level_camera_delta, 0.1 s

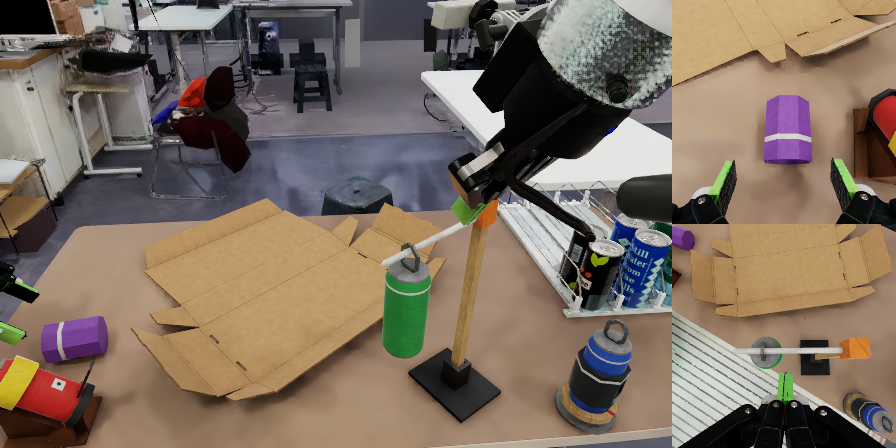R 125 219 393, -28 87 42, 83 0 56, 0. L -454 483 531, 65 73 20, 29 0 -96, 84. Camera 564, 0 52 86, 100 0 0

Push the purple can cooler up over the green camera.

R491503498500500500500 L500500500500500500500
